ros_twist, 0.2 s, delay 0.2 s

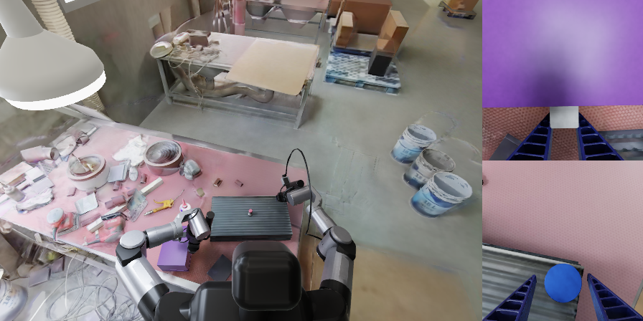R 630 -237 119, 56 14 -82, 23 -97 0, 59. L 356 257 83, 1 25 -97, 100 -5 0, 26. Camera -73 43 1234, 66 -3 -75, -2 -100 2

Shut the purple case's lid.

right_twist: {linear: {x: 0.001, y: 0.000, z: 0.000}, angular: {x: 0.00, y: 0.03, z: -0.04}}
right_gripper: {position: 0.053}
left_twist: {linear: {x: -0.002, y: 0.013, z: 0.000}, angular: {x: 0.05, y: 0.01, z: 0.01}}
left_gripper: {position: 0.055}
